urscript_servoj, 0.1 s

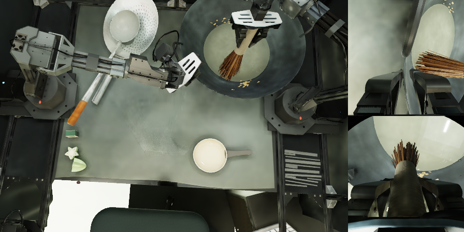R joints -44 -12 16 14 92 35, 149 -235 225, -25 11 -96, 18 -97 -16, 34. L joints -4 21 -4 37 48 -151, 68 -91 145, 41 -48 -77, 50 -59 64, 10. Camera -284 -27 1012, 22 1 -98, 6 -100 1
servoj([-0.7760, -0.2179, 0.2821, 0.2392, 1.6028, 0.6127]) # right
rq_move(97) # right
servoj([-0.0693, 0.3712, -0.0620, 0.6484, 0.8426, -2.6332]) # left
rq_move(209) # left

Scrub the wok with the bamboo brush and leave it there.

servoj([-0.7491, -0.1778, 0.2632, 0.0996, 1.7484, 0.6459]) # right
rq_move(255) # right
servoj([-0.0694, 0.3712, -0.0622, 0.6487, 0.8413, -2.6338]) # left
rq_move(255) # left
